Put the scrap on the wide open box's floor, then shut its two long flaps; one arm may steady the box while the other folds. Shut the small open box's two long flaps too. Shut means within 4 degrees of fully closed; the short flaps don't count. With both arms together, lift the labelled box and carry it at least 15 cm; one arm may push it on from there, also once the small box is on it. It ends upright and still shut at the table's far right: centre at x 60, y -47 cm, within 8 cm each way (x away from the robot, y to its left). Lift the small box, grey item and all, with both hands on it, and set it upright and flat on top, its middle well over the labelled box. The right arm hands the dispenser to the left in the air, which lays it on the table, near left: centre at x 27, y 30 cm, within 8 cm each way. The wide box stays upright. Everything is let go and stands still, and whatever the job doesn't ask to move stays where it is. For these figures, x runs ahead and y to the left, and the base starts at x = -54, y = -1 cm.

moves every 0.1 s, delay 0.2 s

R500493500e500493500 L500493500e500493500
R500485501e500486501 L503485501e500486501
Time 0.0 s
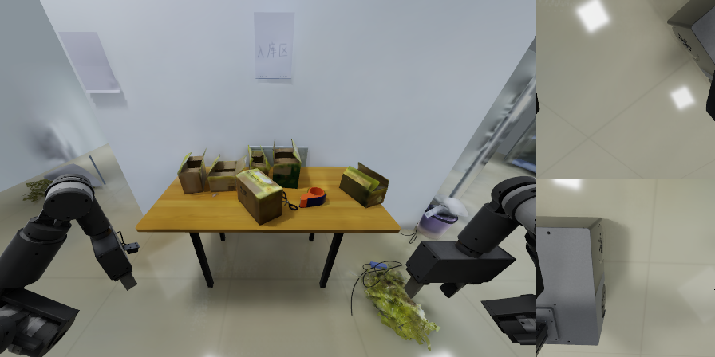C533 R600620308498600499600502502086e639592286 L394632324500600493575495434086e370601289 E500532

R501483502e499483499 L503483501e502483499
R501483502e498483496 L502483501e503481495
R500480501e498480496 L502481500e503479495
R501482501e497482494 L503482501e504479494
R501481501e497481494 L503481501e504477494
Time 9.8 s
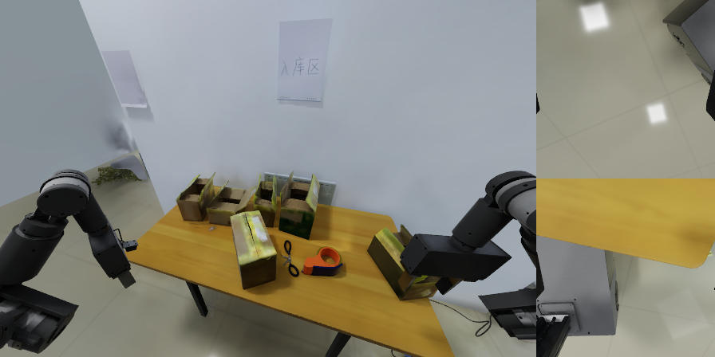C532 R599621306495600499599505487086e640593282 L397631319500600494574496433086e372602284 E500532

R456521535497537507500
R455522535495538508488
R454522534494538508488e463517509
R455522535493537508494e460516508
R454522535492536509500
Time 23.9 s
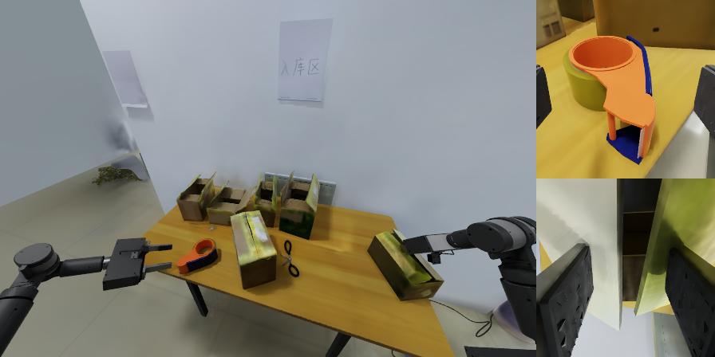C532 R630641348495587550401500490034e632621262 L414647345586534538540499408073e371624254 E500532

R500509500
R500506500
R499503500
R500502500499500502500
R501501499499500506500
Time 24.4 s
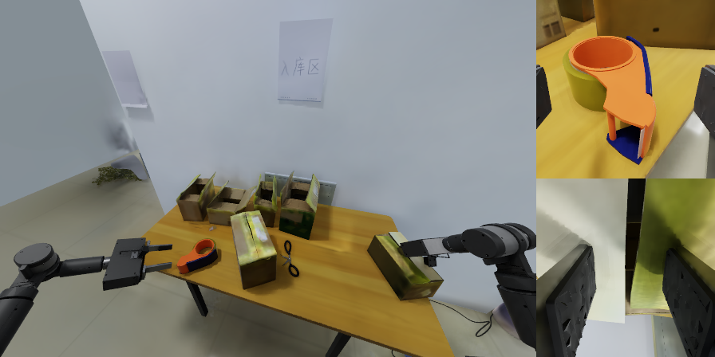C532 R630644348495586551401500490032e631623259 L414647345586534538540499408073e371624254 E500532

R501501499499500508500
R501501499499500507500
R500501499499500504500
hold
R501494498499501499500
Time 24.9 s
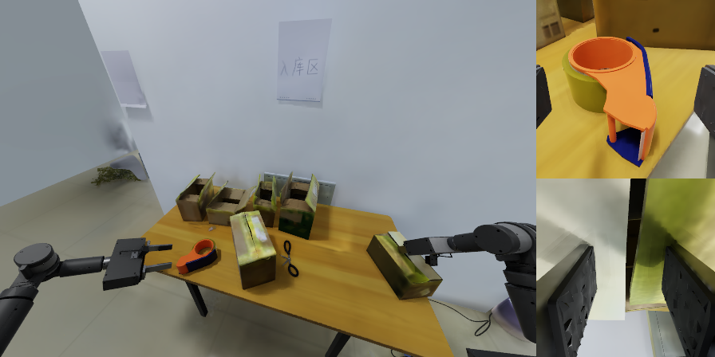C532 R630644349486585551401490489031e632622260 L414647345586534538540499408073e371624254 E500532

R501487498499501497500
R500472500500500495506
R499460501501500493506
R500467501501500494500
R500479501501500496500
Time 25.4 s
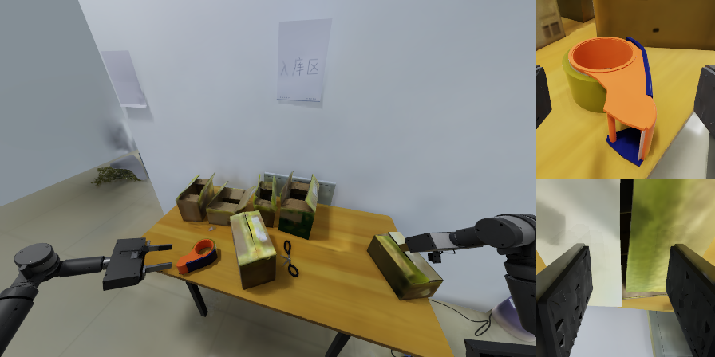C532 R629637348490587548401494489036e632620264 L414647345586534538540499408073e371624253 E500532

R500490500
R500498500
hold
hold
R492501501501497499500 L502500500
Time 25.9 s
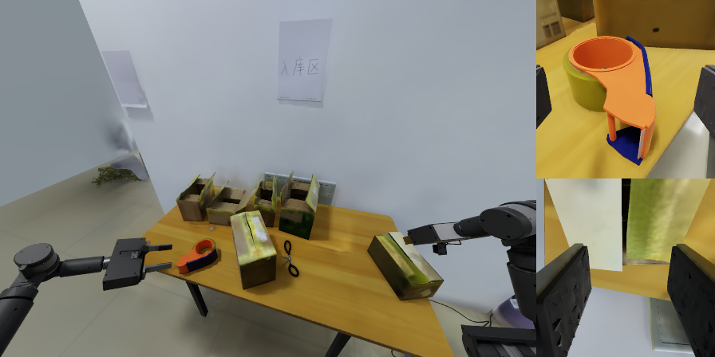C532 R629629348494587550401500489037e632616269 L414647345586534538540499408073e371624253 E500532

R484502502502493498500 L503500500501500501500
R467504506504486497500 L508500501503501502500
R453507508506480495500 L512500502504501502500
R446508509508478493500 L517500503505500502500
R444508509509477493500 L521500503505501503500
R443509509509477492500 L525500503506501504500
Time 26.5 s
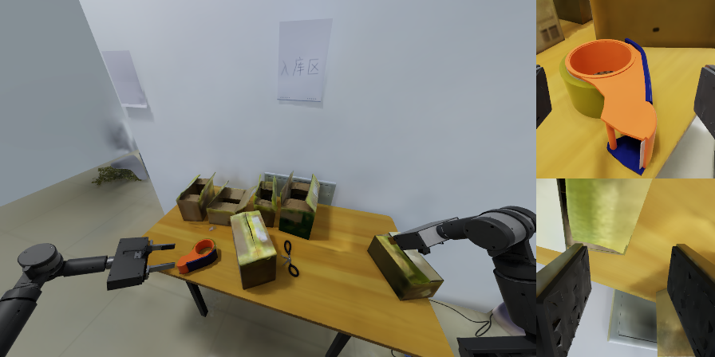C532 R614631351488583554406509467037e629619267 L417647346585535539540505408073e373625253 E500532

R443509510510478492500 L528500504508501504500
R444508509510478492500 L529500504508502504500
R444508509511478491500 L528500504507501504500
R443508510512479491505 L528500504507501504491
R442508509512480491505 L528500504508501504491
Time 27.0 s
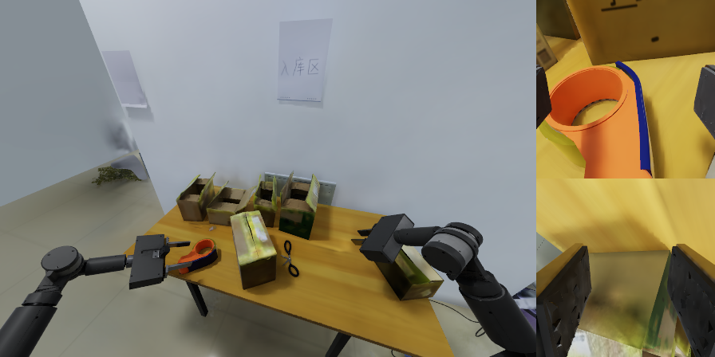C532 R583635356475575562432532434037e622624264 L432647348584536541536520409073e380630251 E500532

R443508509513480490506e482506499 L528500504508501504489
R443508509514480490500e482505500 L529500504507502505491
R443509509514481490500 L529499505508502505500
R443508509515482489500 L528500504508501504500
R443508509515483489500 L525500503506501504500
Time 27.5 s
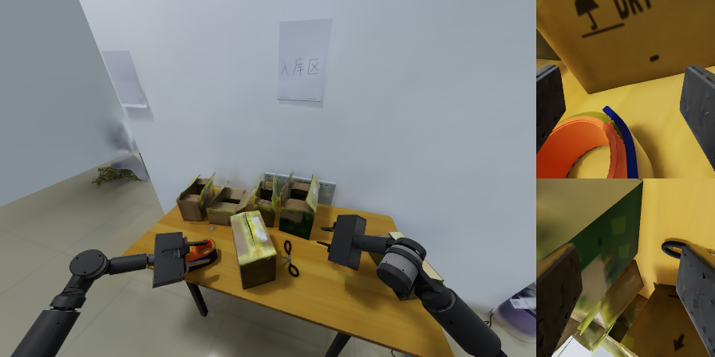C532 R552640361463564567469560426046e614626264 L447647350582537544531536412058e388633250 E500532

R443507509516482489500 L523500503506501504500
R446507509516484490500 L518499503505501503500
R449508508515486490500 L514500502503501502500
R464504506511490492500 L509500502503500501500
R478501503507494496500 L506499501
